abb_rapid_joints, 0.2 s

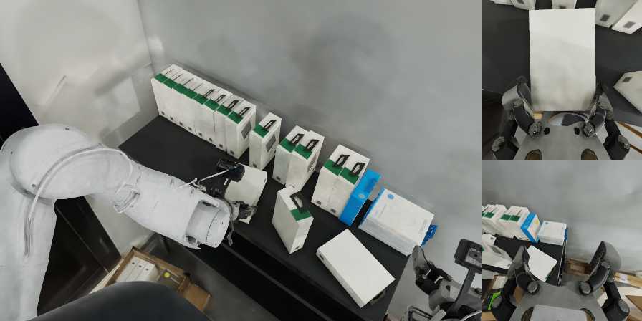R joints -52 -74 88 -121 -71 5 76, 557 -238 248, 95 14 -29, 15 -99 -1, 120. L joints -41 -68 64 -106 -87 32 25, 539 234 29, 68 15 -72, 22 -98 1, 110. Camera 163 -51 812, 51 36 -78, 58 -82 0
T_ROB_R: MoveAbsJ [-51.5,-74.5,88.2,-120.7,-70.8,4.8,75.9], vmax, fine, tool0;
T_ROB_R: g_MoveTo 120.2;
T_ROB_L: MoveAbsJ [-40.7,-67.8,63.8,-105.6,-86.7,31.9,24.6], vmax, fine, tool0;
T_ROB_L: g_MoveTo 110.5;

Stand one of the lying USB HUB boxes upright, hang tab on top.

T_ROB_L: MoveAbsJ [-44.9,-64.4,62.1,-106.4,-91.3,32.6,21.0], vmax, fine, tool0;
T_ROB_L: g_MoveTo 84.4;
